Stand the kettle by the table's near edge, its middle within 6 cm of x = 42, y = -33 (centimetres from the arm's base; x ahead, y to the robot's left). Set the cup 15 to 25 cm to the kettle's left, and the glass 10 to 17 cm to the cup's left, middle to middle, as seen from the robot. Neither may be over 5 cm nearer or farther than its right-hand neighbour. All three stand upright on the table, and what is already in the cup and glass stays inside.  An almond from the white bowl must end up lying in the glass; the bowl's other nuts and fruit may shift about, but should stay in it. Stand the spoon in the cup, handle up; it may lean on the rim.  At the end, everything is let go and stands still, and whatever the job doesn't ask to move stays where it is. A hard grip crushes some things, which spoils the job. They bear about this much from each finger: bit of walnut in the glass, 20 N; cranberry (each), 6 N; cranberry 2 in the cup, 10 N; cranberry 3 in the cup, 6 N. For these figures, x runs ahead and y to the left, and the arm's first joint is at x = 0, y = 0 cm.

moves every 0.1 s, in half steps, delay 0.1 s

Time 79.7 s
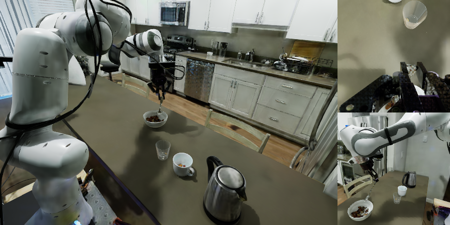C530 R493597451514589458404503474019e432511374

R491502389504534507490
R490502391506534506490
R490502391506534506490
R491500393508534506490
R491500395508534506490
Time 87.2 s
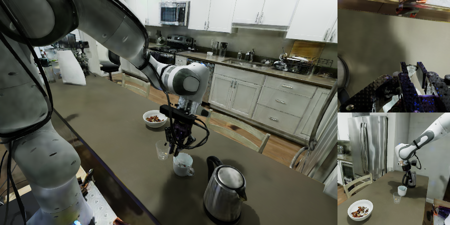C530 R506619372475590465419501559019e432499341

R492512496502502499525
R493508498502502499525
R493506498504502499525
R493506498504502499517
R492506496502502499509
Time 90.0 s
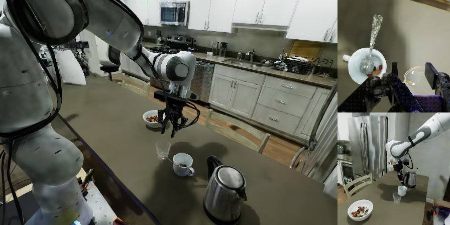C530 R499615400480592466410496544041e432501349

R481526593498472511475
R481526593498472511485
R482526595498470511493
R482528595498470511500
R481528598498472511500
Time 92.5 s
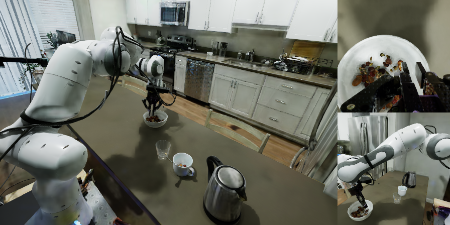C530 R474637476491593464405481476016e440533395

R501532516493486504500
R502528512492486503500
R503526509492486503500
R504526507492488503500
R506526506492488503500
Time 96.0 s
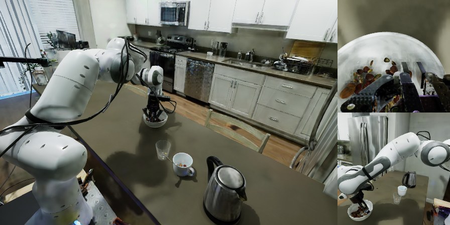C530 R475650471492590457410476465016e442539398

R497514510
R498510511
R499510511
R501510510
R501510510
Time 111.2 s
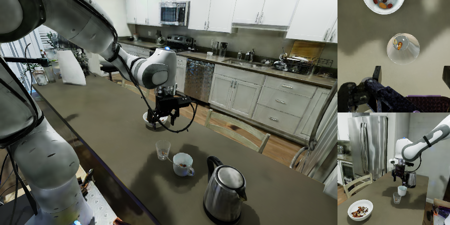C530 R495614410500600500410500455087e419497332

hold
hold
hold
hold
hold
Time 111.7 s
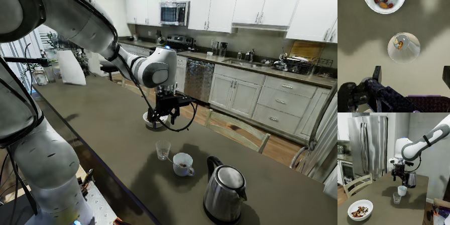C530 R495613410500600500410500455087e419497332

hold
hold
hold
hold
hold
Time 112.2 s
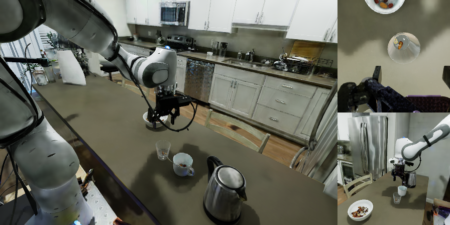C530 R495613410500600500410500455087e419497332

hold
hold
hold
hold
hold
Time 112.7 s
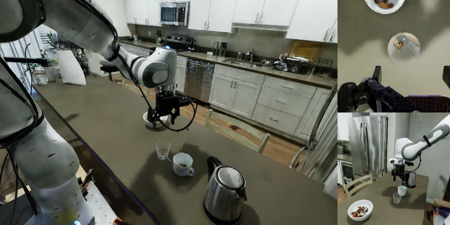C530 R495613410500600500410500455087e419497332

done
